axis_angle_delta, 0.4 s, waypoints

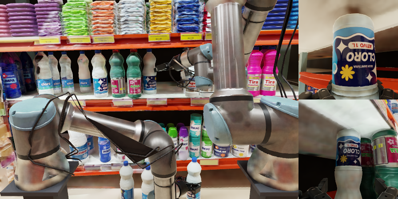R 588 -24 740, 65 69 -31, -73 68 0, 88. L 449 -200 147, 70 -69 -19, 71 71 0, 72. Camera -562 -4 861, 97 4 -24, 3 -100 -3

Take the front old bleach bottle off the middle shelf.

right position: 4.8 4.6 -2.3; rotation: 0.76 -0.65 0.00 5.3
left position: -0.3 0.3 -2.4; rotation: 0.88 0.48 -0.01 1.0; gripper: 3.1
